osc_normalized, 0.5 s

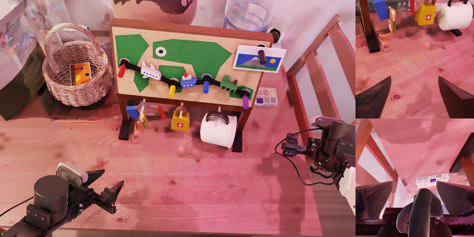R 370 -363 114, 64 3 -77, 11 99 12, 72. L 259 146 130, 66 -55 -51, -52 -83 22, 64. Camera 0 4 849, 52 -3 -85, -1 -100 3

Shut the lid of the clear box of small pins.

[-0.305, -0.032, 0.008, 0.058, -0.031, -0.052, -1.00, 0.000, 0.000, 0.000, 0.000, 0.000, 0.000, -0.48]
